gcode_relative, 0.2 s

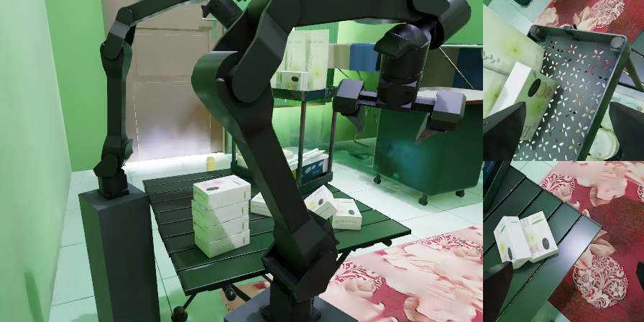R 257 -309 237, 54 25 -80, 31 -95 -8, 86. L 344 48 352, 66 -34 -67, -75 -41 -53, 59. Camera -328 -551 373, 65 69 -31, 73 -69 0

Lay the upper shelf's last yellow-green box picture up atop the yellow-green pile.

T1 G91 G1 X0.0 Y0.0 Z0.0 A0.0 B0.0 C0.0 S85.8
T2 G91 G1 X29.1 Y28.7 Z5.3 A13.5 B-3.2 C-8.8 S60.2
